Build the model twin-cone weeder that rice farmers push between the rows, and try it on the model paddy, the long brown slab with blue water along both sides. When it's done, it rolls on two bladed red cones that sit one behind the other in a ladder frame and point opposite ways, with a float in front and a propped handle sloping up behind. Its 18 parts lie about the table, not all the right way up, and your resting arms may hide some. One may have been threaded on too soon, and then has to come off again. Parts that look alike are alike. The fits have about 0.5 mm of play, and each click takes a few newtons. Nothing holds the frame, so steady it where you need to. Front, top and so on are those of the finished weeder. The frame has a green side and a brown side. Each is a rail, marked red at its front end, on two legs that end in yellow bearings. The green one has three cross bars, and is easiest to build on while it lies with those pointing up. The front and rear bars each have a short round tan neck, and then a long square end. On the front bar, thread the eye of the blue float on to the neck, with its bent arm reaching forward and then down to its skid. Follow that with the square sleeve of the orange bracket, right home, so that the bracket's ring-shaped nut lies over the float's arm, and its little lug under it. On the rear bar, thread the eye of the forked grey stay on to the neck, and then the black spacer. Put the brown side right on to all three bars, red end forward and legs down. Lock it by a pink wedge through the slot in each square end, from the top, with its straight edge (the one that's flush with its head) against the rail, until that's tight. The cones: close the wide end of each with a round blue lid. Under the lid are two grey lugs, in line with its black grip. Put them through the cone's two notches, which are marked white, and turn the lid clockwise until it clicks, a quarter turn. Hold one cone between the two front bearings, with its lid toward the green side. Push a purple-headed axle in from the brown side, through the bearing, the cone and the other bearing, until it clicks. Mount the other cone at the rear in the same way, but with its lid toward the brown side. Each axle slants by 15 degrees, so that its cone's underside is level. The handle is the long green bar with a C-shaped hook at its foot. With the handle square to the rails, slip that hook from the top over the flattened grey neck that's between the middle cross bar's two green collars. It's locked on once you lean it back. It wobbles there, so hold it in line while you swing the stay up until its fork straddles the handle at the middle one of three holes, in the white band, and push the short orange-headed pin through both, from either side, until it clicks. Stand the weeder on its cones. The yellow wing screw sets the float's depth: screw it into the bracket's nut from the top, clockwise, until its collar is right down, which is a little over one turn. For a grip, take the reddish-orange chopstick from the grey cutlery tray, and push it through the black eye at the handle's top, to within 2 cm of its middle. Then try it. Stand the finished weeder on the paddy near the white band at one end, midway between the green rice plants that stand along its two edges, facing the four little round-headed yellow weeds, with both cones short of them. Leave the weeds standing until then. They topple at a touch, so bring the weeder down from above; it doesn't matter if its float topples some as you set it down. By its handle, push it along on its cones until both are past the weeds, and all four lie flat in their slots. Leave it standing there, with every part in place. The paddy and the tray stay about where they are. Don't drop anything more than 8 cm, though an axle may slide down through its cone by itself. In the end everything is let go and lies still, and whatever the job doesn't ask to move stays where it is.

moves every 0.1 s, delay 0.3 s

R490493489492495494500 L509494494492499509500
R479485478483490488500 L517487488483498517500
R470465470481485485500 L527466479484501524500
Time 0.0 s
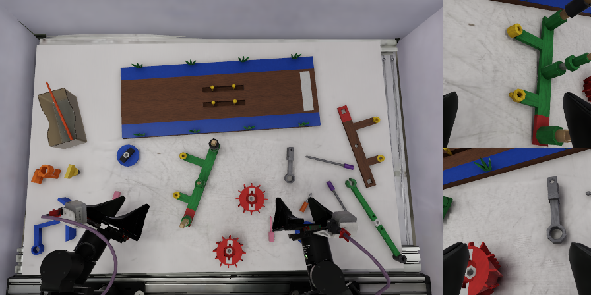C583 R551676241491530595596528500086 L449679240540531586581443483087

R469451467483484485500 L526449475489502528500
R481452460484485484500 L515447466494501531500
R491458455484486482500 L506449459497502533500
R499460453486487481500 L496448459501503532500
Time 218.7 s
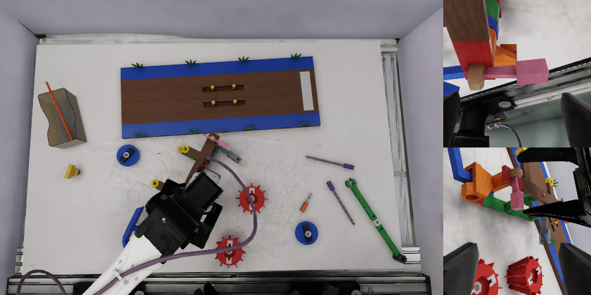C583 R491664191438519576532417546069 L480679226500600498590499457083

L499506499
L499506499
L499506499
L499504499
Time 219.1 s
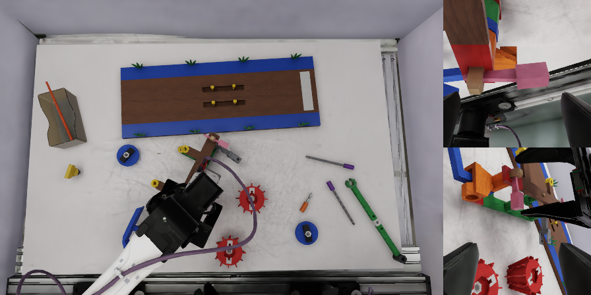C583 R491664191438519576532417546069 L480679226500600498590499457083

hold
hold
hold
L499498500
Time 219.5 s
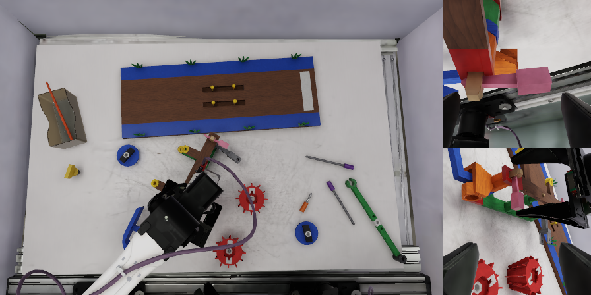C583 R491664191438519576532417546069 L480681226500600497590499457083

L499498499
L499497499
L499497499
L500497500
L500498500
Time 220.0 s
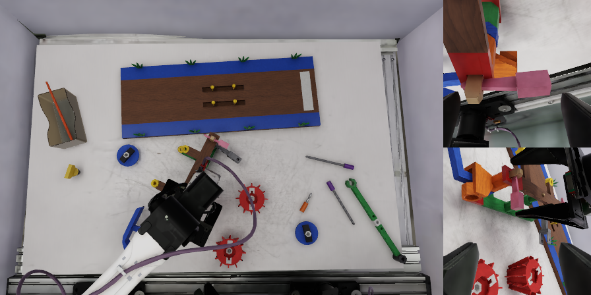C583 R491664191438519576532417546069 L480682226500600497590499457083

hold
hold
hold
L497500501500500500463
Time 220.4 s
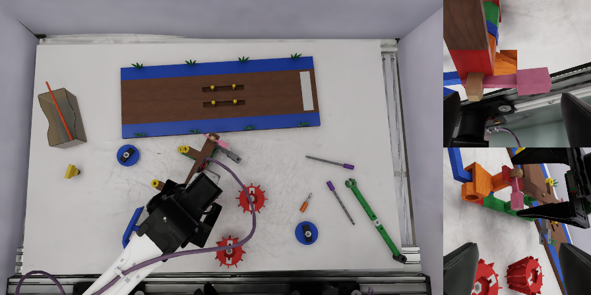C583 R491664191438519576532417546069 L480681226500600498590499457083

L495500502500500500463
L495500502500501500472
L496500501500501500491
L497500501500501500491
L498500500500501500491
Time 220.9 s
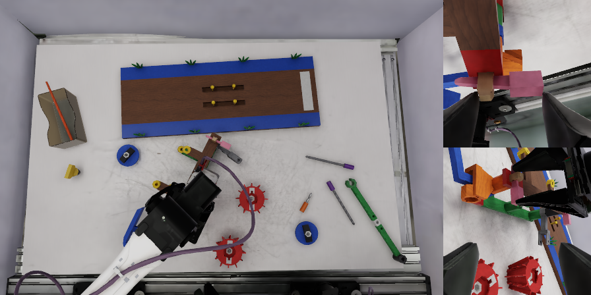C583 R491664191438519576532417546069 L479681226500600498591499458051

L498500500
hold
hold
hold
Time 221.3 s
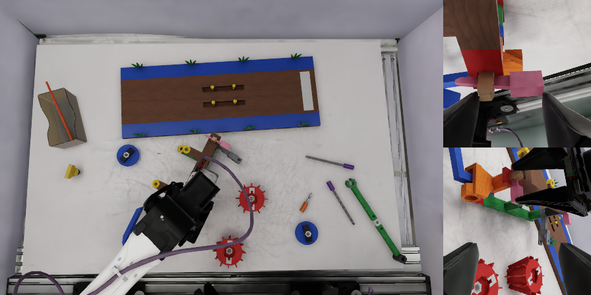C583 R491664191438519576532417546069 L479681226500600498590499457051

hold
hold
hold
hold
R507513502482503506481 L499500500499500500520
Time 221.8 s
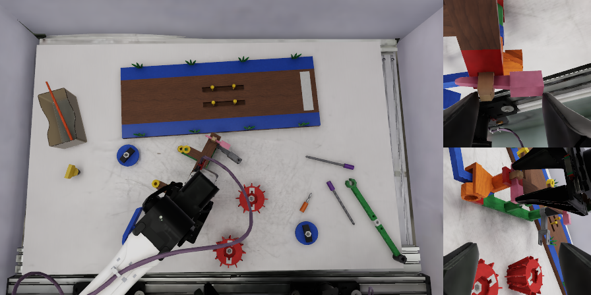C583 R491664191438519576532417546069 L479681226501600498590499457051

R514525503463506512481 L499500500499500500520
R526526504449513518466 L500500500499500500518
R538522503442520521479
R541521501441525521467 L496484491499500501500
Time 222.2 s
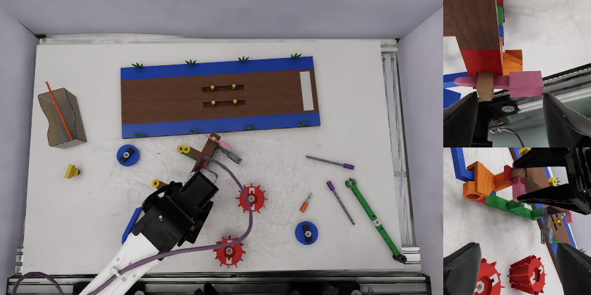C583 R491666191438524575535423553052 L478681227501600498590499457068

R539524502442529519481 L491469483
R536535510445532514486 L481462497506499503494
R533542516448534510500 L472459514513499504494
R531545520449537510500 L460467540520496506484
